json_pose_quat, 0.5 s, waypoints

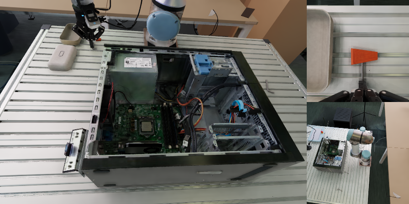R 315 81 17, 0 0 -100, -100 0 0, 2. Camera 129 734 483, -12 -59 -80, -99 6 10
{"arm": {"position": [0.315, 0.081, 0.017], "rotation": [0.000, -0.706, 0.708, 0.000], "gripper": 0.002}}

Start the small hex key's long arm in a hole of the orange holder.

{"arm": {"position": [0.315, 0.074, 0.015], "rotation": [0.000, -0.707, 0.707, 0.000], "gripper": 0.000}}
